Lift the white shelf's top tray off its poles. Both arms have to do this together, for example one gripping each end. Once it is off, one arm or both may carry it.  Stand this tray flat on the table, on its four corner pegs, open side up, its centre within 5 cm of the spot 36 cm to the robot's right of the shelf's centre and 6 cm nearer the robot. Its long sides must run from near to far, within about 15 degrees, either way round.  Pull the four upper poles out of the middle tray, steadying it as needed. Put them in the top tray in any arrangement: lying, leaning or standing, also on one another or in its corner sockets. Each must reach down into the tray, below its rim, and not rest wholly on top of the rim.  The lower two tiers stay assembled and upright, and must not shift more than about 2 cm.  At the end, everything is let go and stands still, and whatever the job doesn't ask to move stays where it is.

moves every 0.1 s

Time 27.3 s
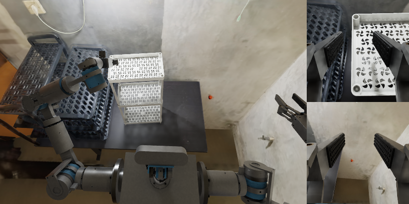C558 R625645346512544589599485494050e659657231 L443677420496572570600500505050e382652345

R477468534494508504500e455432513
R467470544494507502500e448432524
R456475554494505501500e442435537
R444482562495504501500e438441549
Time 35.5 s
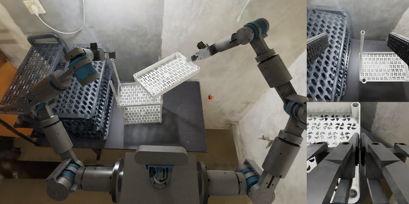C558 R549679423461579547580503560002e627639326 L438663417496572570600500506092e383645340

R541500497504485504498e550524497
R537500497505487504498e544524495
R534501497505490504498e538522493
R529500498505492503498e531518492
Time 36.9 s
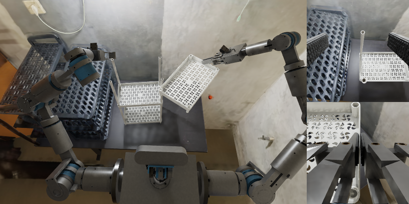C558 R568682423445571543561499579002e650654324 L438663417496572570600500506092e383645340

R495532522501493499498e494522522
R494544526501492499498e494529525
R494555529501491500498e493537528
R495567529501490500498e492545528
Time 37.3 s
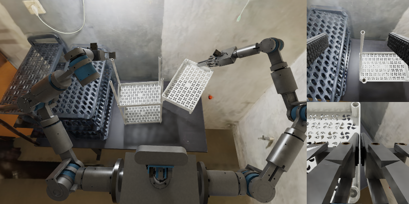C558 R566702435440571537549495587002e647668335 L438663417496572570600500506092e383645340

R497579528500490500498e491551527
R498588524500491501498e490557523
R501599518499492501498e491561518
R504605511498493500498e490562513
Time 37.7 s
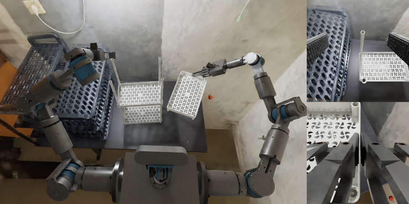C558 R567740445435570529536494593002e643692344 L438663417496572570600500506092e383645340

R505608503498494501498e490563507
R507609492498494500498e492561500
R508603485497495500498e492556496
R508595479497496500498e492550493
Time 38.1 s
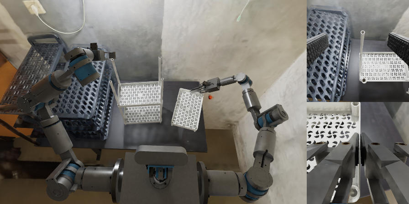C558 R570785441433571522528496596002e639716345 L438663417496572570600500506092e383645340

R507584475497497500498e494544490
R507570475497497500498e494536490
R505551480e495525492
R502529487e498514494
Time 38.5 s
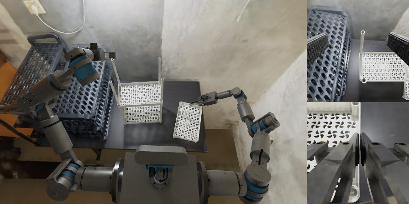C558 R571810432432571517524499597002e637730341 L438663417496572570600500506092e383645340

R501510495e498505499
R500502499
hold
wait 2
R500505500499499499498
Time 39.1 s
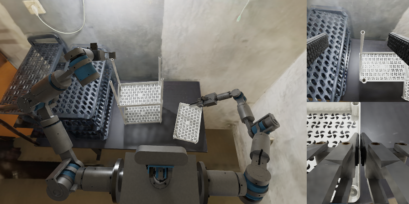C558 R572813431432572517524500597002e637731341 L438663417496572570600500506092e383645340

R500510500
R499511500
R499510500
R499506500
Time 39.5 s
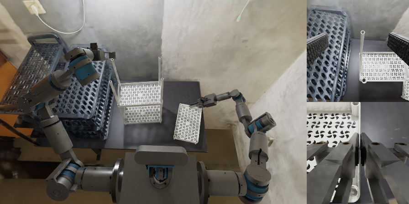C558 R572817432433572516524500597002e634732342 L438663417496572570600500506092e383645340

R500504500
R500504500
R499502500500500500521
R499500500500500500521
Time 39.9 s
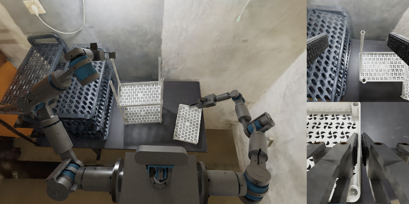C558 R572818432433572516524500597013e633732342 L438663417496572570600500506092e383645340

R500500500500500500516
hold
hold
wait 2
R500494500
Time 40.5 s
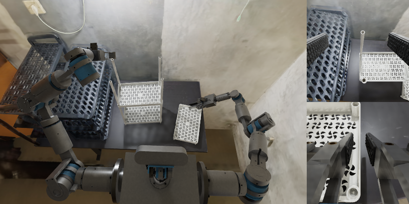C558 R571818432432572516524500597021e633732342 L438663417496572570600500506092e383645340

R500488500
R501486500
R501486500
R500487500500500500530
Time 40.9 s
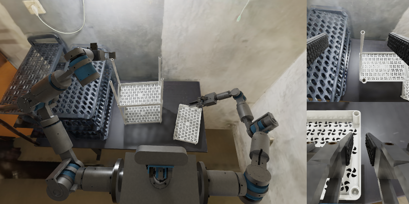C558 R571812432432572516524501597026e636730341 L438663417496572570600500506092e383645340

R500487500500500500530
R501492500501500499519
R501498501
hold
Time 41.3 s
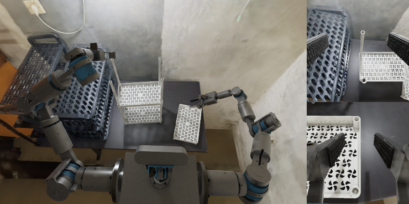C558 R571809432433572517524500597049e638729341 L438663417496572570600500506092e383645340

hold
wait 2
R491490500500499503500e498500501
R466464498500498509500e498500501
R438430494501496515500e498500501
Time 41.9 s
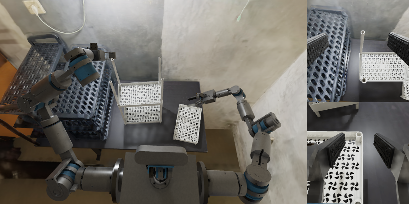C558 R561798431426566516522501598049e638729341 L438663417496572570600500506092e383645340

R423400486502494519500e498500502
R422381472502491522500e497499502
R432373458502489521500e497499503
R448380449502488518500e497499503
